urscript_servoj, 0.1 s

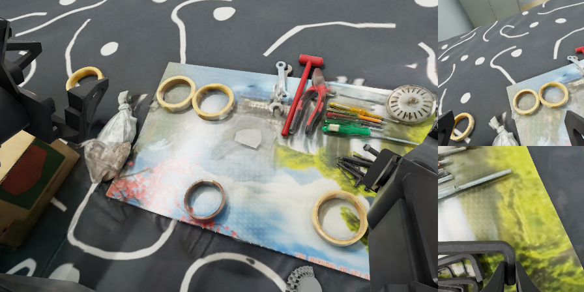R joints -30 0 -3 -27 -9 -16 26, 532 -240 33, 48 -17 -86, -34 -94 0, 10. L joints -4 -12 -5 106 -7 -3 -32, 440 232 304, 93 1 -36, -12 -94 -32, 99. Camera 271 -80 554, 40 29 -87, 34 -93 -15
servoj([-0.5305, -0.0048, -0.0482, -0.4730, -0.1561, -0.2867, 0.4460]) # right
rq_move(230) # right
servoj([-0.0701, -0.2037, -0.0876, 1.8430, -0.1197, -0.0533, -0.5594]) # left
rq_move(2) # left

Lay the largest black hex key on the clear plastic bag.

servoj([-0.4841, -0.0095, -0.0298, -0.6148, -0.1365, -0.3049, 0.5219]) # right
rq_move(255) # right
servoj([-0.0681, -0.2000, -0.0909, 1.8487, -0.1233, -0.0525, -0.5666]) # left
